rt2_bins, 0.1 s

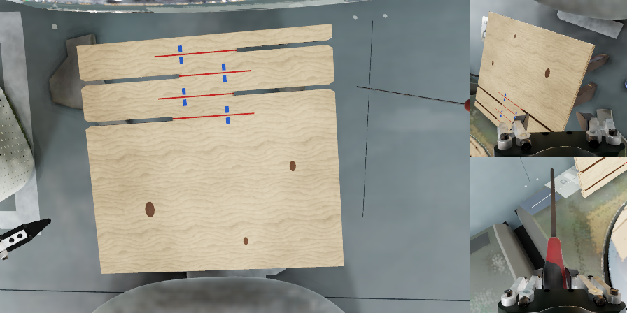R 485 -355 386, 74 11 -66, 29 84 46, 29. L 365 170 334, 25 -56 -79, -32 72 -62, 65. Camera 529 -159 954, -13 13 -98, -4 -99 -12

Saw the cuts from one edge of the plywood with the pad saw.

0 132 138 124 119 129 138 255 128 128 128 128 128 128 83
